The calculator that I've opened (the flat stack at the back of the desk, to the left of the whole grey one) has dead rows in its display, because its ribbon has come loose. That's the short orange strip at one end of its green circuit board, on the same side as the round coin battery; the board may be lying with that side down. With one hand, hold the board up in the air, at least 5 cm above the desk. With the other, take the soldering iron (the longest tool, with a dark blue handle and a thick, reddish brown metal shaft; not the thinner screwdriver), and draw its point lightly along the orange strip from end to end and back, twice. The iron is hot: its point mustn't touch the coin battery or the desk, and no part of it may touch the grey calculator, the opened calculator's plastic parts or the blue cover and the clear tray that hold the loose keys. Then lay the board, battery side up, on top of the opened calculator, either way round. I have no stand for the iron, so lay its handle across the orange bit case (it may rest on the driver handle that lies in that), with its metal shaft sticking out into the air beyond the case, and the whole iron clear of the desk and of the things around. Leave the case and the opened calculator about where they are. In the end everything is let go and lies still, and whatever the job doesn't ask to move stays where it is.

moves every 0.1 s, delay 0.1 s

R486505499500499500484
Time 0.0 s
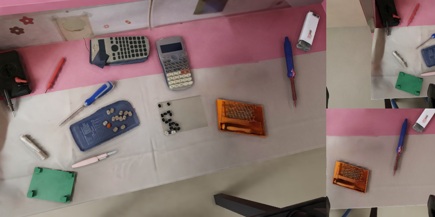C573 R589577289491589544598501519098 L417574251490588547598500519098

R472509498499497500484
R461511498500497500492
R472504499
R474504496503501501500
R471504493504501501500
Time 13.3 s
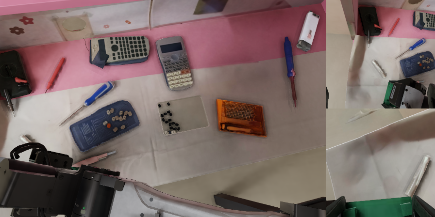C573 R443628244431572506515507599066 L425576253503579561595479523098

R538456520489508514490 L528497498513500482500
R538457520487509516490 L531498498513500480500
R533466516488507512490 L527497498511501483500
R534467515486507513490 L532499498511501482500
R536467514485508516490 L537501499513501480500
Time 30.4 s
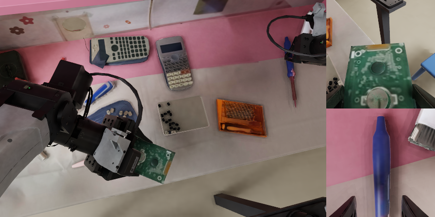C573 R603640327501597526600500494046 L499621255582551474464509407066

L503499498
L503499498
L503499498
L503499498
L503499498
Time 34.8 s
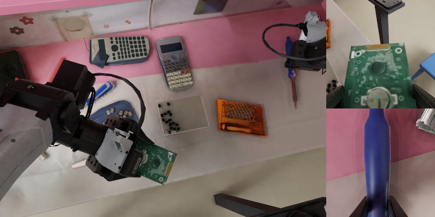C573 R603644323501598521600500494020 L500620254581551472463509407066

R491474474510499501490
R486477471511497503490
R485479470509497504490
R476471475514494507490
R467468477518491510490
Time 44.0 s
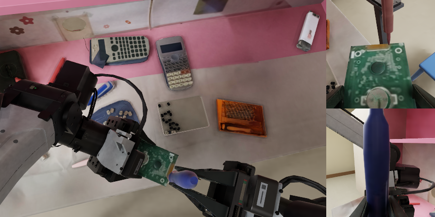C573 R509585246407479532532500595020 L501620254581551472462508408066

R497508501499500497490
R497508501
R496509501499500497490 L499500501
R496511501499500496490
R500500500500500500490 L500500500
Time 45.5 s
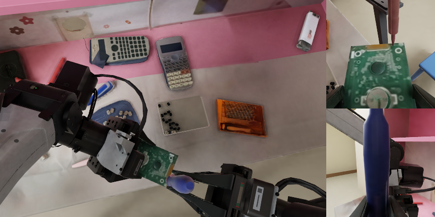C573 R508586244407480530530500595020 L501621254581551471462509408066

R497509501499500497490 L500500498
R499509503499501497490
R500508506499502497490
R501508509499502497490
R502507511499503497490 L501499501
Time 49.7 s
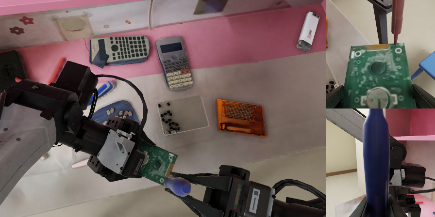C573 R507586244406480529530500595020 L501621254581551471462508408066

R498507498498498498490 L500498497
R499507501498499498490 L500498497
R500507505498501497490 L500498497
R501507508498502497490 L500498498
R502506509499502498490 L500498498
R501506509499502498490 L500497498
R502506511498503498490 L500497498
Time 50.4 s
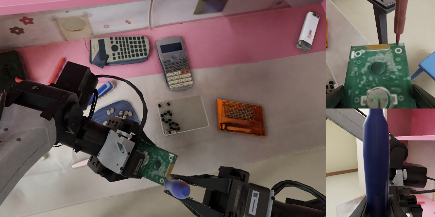C573 R507586244407480530530500595020 L501621254581551471462508408066

R503506512498503498490 L499497498
R503506513498504498490 L499498498
R503506514498504498490 L499498499
R503506512499503498490 L499498499
R503506513499504498490 L499498499
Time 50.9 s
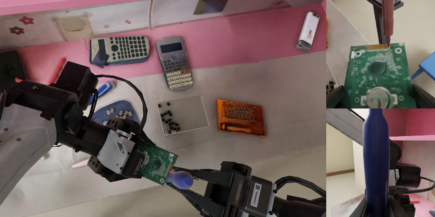C573 R508586246407480532533500594020 L501621254581551471462508408066

R503507513498504497490 L499498499
R504507514498504497490 L498498499
R504506515498504498490 L498498500
R504506513498504498490 L499498500
R504506512499503498490 L499497500
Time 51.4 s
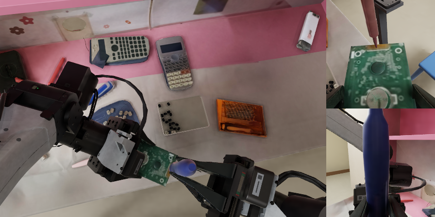C573 R509587250409481536537500593020 L501622254581551471462508408066

R504505512499503498490 L499497500
R504506513499504498490 L499497500
R503506510498503498490 L499497500
R503506510498503498490 L498498500
R503506511498503498490 L499498500
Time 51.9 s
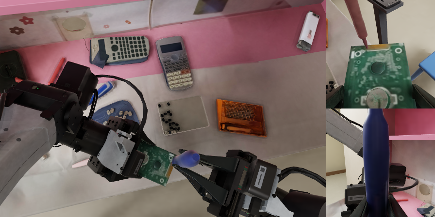C573 R510587252410481539540500592020 L501622254581551471462508408066

R502506508499502498490 L500498500
R500506503499500498490 L500498500
R498506499 L500498500
R497506497498498498490 L500498500
R497506496499498498490 L500498500
R496506493499497498490 L500498500
R496506493498497498490 L500498500
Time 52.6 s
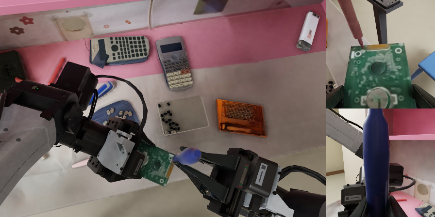C573 R510587253410480539540500592020 L501621254581551471462508408066

R496506493498497498490
R495506493498497498490
R495506492499496498490 L501498500
R495506491499496498490 L501498500
R495507490498496498490
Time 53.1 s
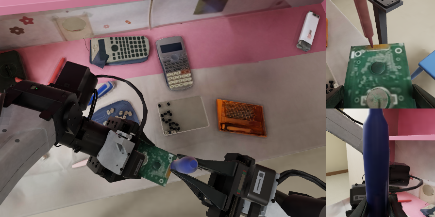C573 R509587250409480537537500593020 L500621254580552471462508408066

R495507492498496498490
R496507493498497497490 L501499500
R495507492498496497490
R495506490499496498490
R495506490499496498490 L502498499
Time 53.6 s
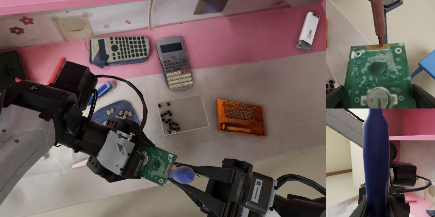C573 R508587247408480533534500594020 L500621254580552471462508408066

R496506492498496498490 L502498499
R496506493498497498490 L501499499
R496505492499496498490 L502499499
R497505494499497498490 L502499499
R498505496498498498490 L502499499
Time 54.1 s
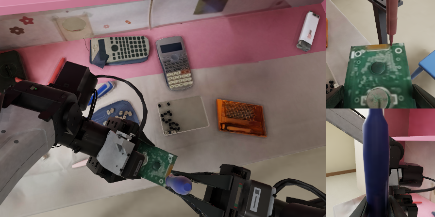C573 R507586244407480530531499595020 L500621253580552471462508408066

R498505497498498498490 L501499499
R498505497498498498490 L501499499
R498505498499498498490 L501499499
R498505498499498498490
R498505498498498498490
R498505498498498498490
R498505499
R498505499 L501499499
R498505499
R499505499
R498505499
R499505499
R499505499
R499505499
R499504499
R499505499
R499504499
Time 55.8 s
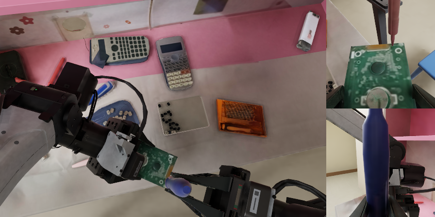C573 R507586244407480530530500595020 L500621253580552471462508408066

R498505499
R498504499
R499504500
R499505500
R498504499
R498505500
R505491500500500503490
R511477500502501507490
R511477500502501507490
R515479513502505507490 L498505500500501503490
R518484527501510505490 L497509501501501505490
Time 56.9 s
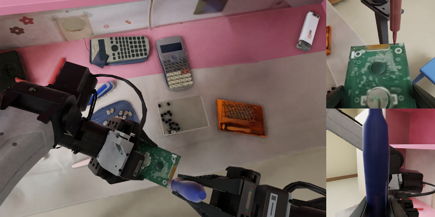C573 R510581243408475529530500595020 L502618253583548471463509408066

R516488526501510504490 L497510502501501505490
R518493527497511502490 L494512515501497505490
R520498530494513500490 L492514529501493505490
R523504529488514498490 L490515540500489505490
R524507525485514497490 L487517546498486505490
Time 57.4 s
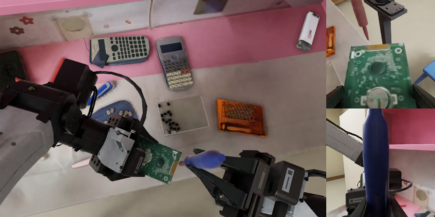C573 R515582253412478542542502591020 L502618256584548475465512407066

R527509520483515497490 L484521547495485506490
R530507519483517499490 L484522546494484506490
R531506520483518500490 L485522547494484505490
R530506521483518499490 L485522546493484505490
R529504521483517499490 L484522547493484505490
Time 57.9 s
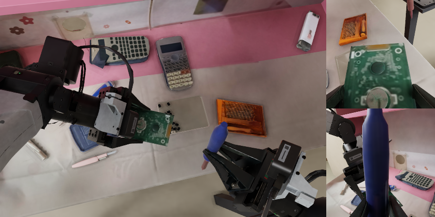C573 R525595258419506558559514580020 L499619273588547490483512402066

R527497522484518501490 L483523548493483505490
R526491521485518503490 L483523548494483506490
R526492520485518502490 L482524548493482506490
R527493519485518502490 L482526549493482506490
R527493518486518502490 L481527550493481506490
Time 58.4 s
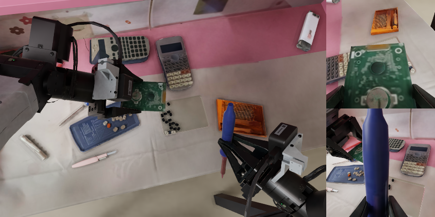C573 R537608265437537569578523559020 L496621291589545507502511401066

R525494518486517501490 L480528550492481506490
R524496519486517500490 L479528550492481507490
R522496519486516499490 L479528551493480507490
R520501517485514498490 L478528552494480506490
R518502516485514499490 L478529552494479506490
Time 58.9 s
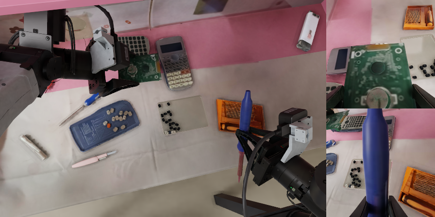C573 R550615270459560568591524534020 L493622307587545521519508402066

R518502515485514499490 L477530553494479506490
R517502515485514499490 L477532548493481506490
R517502516486514498490 L477534544493483506490
R517504516486513498490 L479536537494486506490
R517504517486513497490 L480537531495489506490
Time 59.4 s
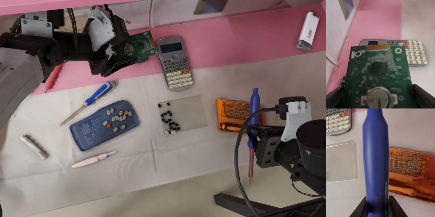C573 R559624273477579557597519512020 L491625320583546530532503405066

R518506517486513497490 L481538527496491506490
R518506518486513497490 L482538524496492506490
R511500515492509499490 L482534520497493506490
R507500513493507499490 L484530515497493506490
R505501512494506499490 L484526513498493506490
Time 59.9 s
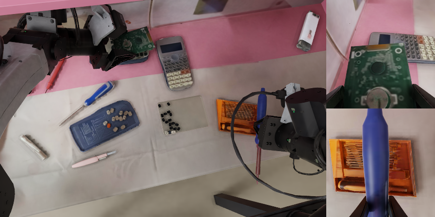C573 R567631276493592539599511493020 L489630325582547532535501406066

R507504512493507499490 L485524512498494507490
R505501511496505500490 L485525512498494507490
R501499510498504500490 L485524512499494507490
R499498510499503500490 L485525512499494507490
R499499509499502500490 L485526512499494506490
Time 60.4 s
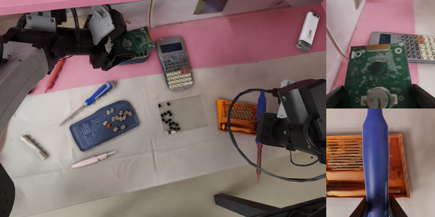C573 R570636276498595530599506487020 L489630325582547532536500407066

R499499509499502500490 L485526512499494506490
R499499510499502500490 L485526512499494506490
R499500510499502500490 L485526512499494506490
R498497510 L485526511498494506490
R498494511 L485526511498494506490
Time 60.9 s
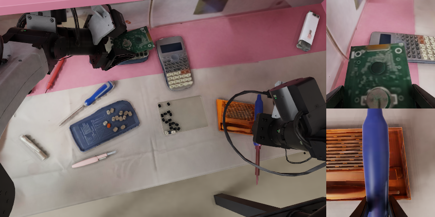C573 R570640275501597524599502487020 L489630326582547532536500407066

R498492512502502501490 L485526512498494506490
R498492512502502501490 L485526512498494506490
R498492512503502502490 L485526512498494506490
R498492511503502502490 L485526512498494506490
R498491511503502502490 L485526512499494506490
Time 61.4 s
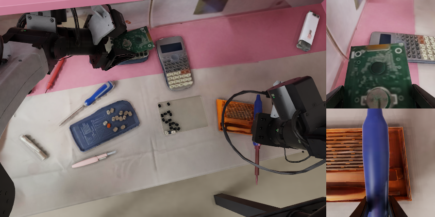C573 R570640275501597523599502487020 L489631326582547532536500407066

R499492511503502502490 L486523509498494506490
R498491511503502502490 L490515506499496505490
R498491511503502501490 L494508505501497504490
R498492511503502501490 L495507504501498503490
R499491511503502501490 L495507504500498503490
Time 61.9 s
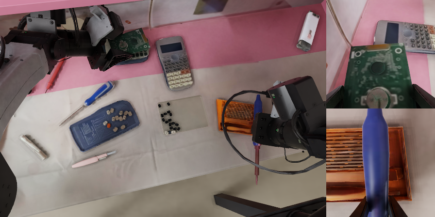C573 R570640275501597523599502487020 L487635327580550534539500408066

R498491511503502501490 L496507504500498503490
R498491511503502501490 L496506504501498503490
R498491511503502501490 L496506504501498503490
R498491511503502501490 L496506504500498503490
R498491511503501501490 L496506504500498503490
R499494509 L496506504501498503490
R500495507 L496507504501498503490
R500495507 L496507503500498503490
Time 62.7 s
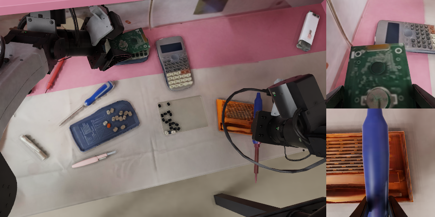C573 R570639276501597524599503486020 L487635328579551534539500408066

R500495507 L496507503500498503490
R500495507 L496507503500498503490
R500495507 L496507503500498503490
R501496506 L496506503500498503490
R501498503 L496506503
L497505502
L498504502
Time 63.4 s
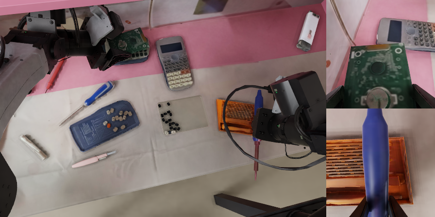C573 R569638278500597526599504485020 L486636328578552535540501409066

L498504501
R501502502 L498507501
R502505502499499498490 L497510500498500500490
R503508502498498498490 L496512500
R503507504499498498490 L495513500498499500490
R502505505500497498490 L494514500
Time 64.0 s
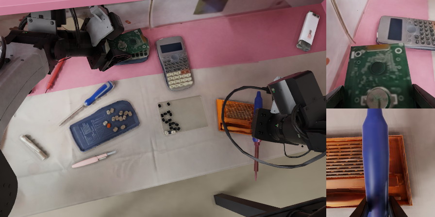C573 R570640277502597523599502485020 L486637328578552535541500409066

R501504505500497499490 L494517500497499500490
R501504504 L494518500497499500490
R501504504500498499490 L494520500497499500490
R500505502 L494522500496499500490
R500506502499498498490 L494524500496499500490
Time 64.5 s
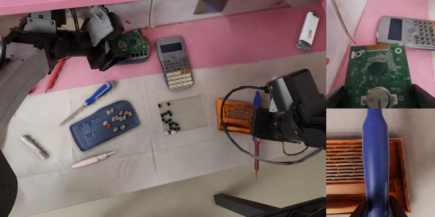C573 R571642278503598522599500487020 L486637328578552535541500409066

R500506501499499499490 L494526500496499500490
R500507501498499498490 L494528500496499500490
R500506501 L494530500495499500490
R500506502499499499490 L494532499495499500490
R500505502 L494534499495499500490
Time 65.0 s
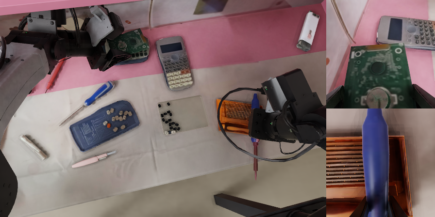C573 R571644278504598518599498487020 L486637328578552535541500409066

R501506501499499499490 L494536499495499500490
R500500500500500500490 L500500500500500500490
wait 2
L500501498
L500501497
L499501496
L500501495
L500501494
L499501494
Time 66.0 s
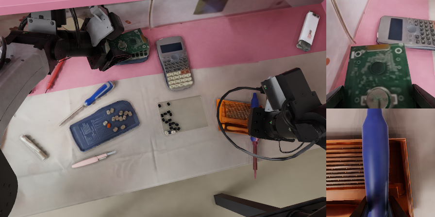C573 R571645278504598518599498487020 L486637328578552535541500409066

L500499496
L499500497
L498502498
L497505497
L496507497499499500490
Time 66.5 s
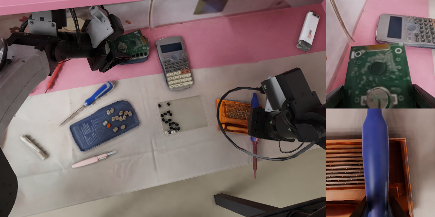C573 R571645278504598518599498487020 L486638328578552535541500409066

L494509497
L495510496
L496512496497499500490
L498514495497500500490
L498515496497500500490
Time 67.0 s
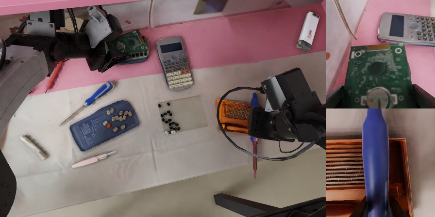C573 R571645278504598518599498487020 L485638328578552536541501409066

L498517496497500500490
L498517496497500500490
L498516496497500500490
L498515496
L498517496
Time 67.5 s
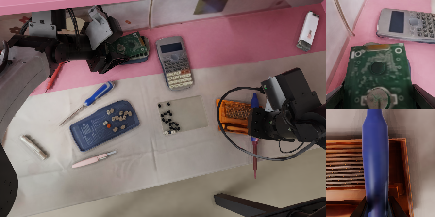C573 R571645278504598518599498487020 L485640328578553535541500409066

L498519496497500500490
L498521496496500500490
L498522495496500500490
L498522495496500500490
L498522495496500500490
L498522495496500500490
L498522495496500500490
L498522495496500500490
L498522495496500500490
L498522495496500500490
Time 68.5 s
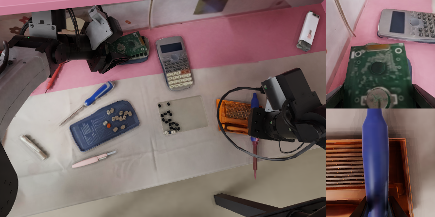C573 R571644278504598518599498487020 L485641328578552535541500409066

L498518495496500500490
L500500500500500500490
hold
L500500499
L500500498
L500500497
L500499496
L500499496
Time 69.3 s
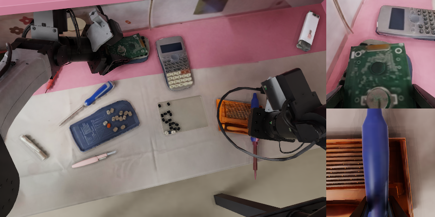C573 R571645278504598518599498487020 L485642328578552535541500409066

L500500496
L500500496
R500500500500500500516 L500500496499499501514
R500500500500500500516 L500500496499499501511
R500500500500500500513 L500500496499499501509
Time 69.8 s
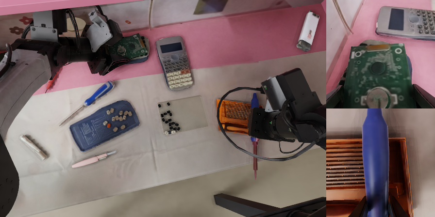C573 R571644278504598518599498487028 L485642327579551535540500409071

L500497498
L500497498
L500497498
R499490502504500502500 L500489499501499501500
R498480504507500503500 L500481500502499501500
R498477504509500504500 L500474501504499501500
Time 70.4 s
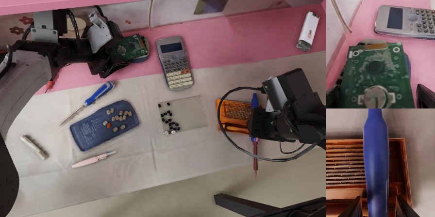C573 R570642279502597522599501487034 L485643327579551534540500408076

R499480503507500503500 L500466502505499501500
R500475498507500503500 L499463497506499501500
R502467493509500504500 L498460491506499501500
R501467494510500504500 L498460492507499501500
R502466491508500504500 L497457490509499501500
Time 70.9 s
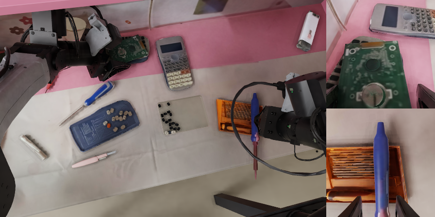C573 R570631279496594535599508488034 L485642324578552534541498409076

R504468486505500502500 L496455488510499500500
R503465486506500502500 L496453486510500500500
R499468495507500503500 L497454492510500500500
R497469498506500503500 L497455493510500500500
R498472497504500502500 L498458493510500500500
